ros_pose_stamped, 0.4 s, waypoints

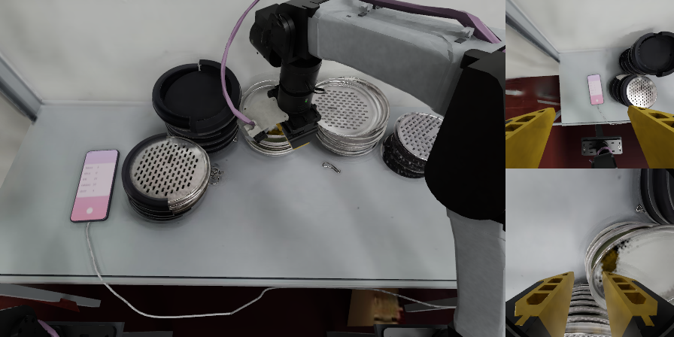R 372 -74 82, 0 0 -100, 89 46 0, 38. L 272 348 323, 47 -1 -88, -3 -100 -1, 94. Camera 34 -3 541, 49 0 -87, 1 -100 1
right_pose: {position: {x: 0.3719, y: -0.0736, z: 0.0822}, orientation: {x: 0.519, y: 0.855, z: -0.001, w: 0.003}}
right_gripper: {position: 0.0379}
left_pose: {position: {x: 0.2724, y: 0.3480, z: 0.3231}, orientation: {x: 0.970, y: -0.016, z: 0.244, w: 0.001}}
left_gripper: {position: 0.0944}

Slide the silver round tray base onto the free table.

right_pose: {position: {x: 0.3713, y: -0.0749, z: 0.0853}, orientation: {x: 0.518, y: 0.856, z: -0.002, w: 0.003}}
right_gripper: {position: 0.0000}
